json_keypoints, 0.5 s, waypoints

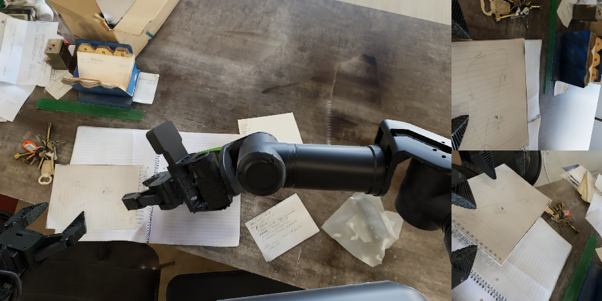R 336 232 95, 15 71 -69, 63 -60 -48, 50. L 322 389 68, 72 -31 -62, -28 -95 15, 95. Camera 158 41 800, 35 -2 -94, -6 -100 0
{"right": {"points": [318.2, 147.2, 178.0, 313.6, 253.5, 112.3, 358.2, 211.0, 78.2]}, "left": {"points": [235.6, 426.5, 142.5, 305.6, 334.8, 76.4, 337.9, 443.4, 59.3]}}

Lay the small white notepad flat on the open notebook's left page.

{"right": {"points": [312.2, 160.1, 131.6, 306.5, 266.3, 66.4, 349.8, 226.0, 32.6]}, "left": {"points": [230.3, 428.1, 94.6, 299.5, 334.6, 30.1, 332.9, 442.6, 11.3]}}
